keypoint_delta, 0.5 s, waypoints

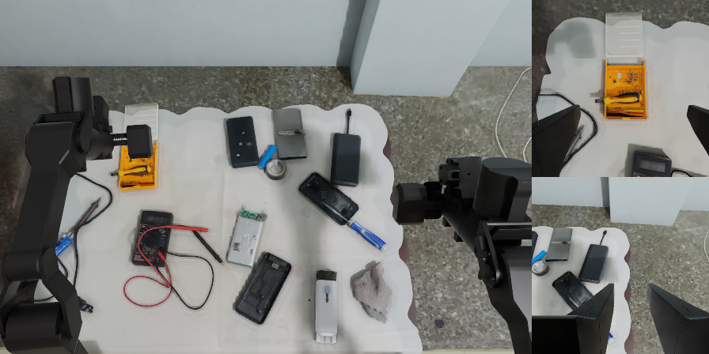R 285 628 305, 0 64 77, 100 -2 2, 27. L -312 728 440, -4 86 50, 100 0 8, 86. Camera 924, 0 89 45, 100 0 0

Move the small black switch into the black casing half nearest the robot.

R500500500505500500496500500 L467627584504523451497523436
